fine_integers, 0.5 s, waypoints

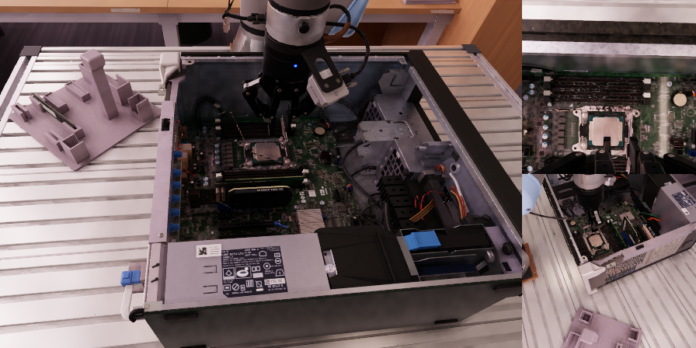R 320 -16 71, 0 0 -100, 1 100 0, 24. Camera 738 -127 483, -60 13 -79, 12 99 7
32031,-1576,7140,-215,-31414,-76,2387

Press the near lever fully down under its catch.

31920,-4064,5289,-212,-31354,-95,2350
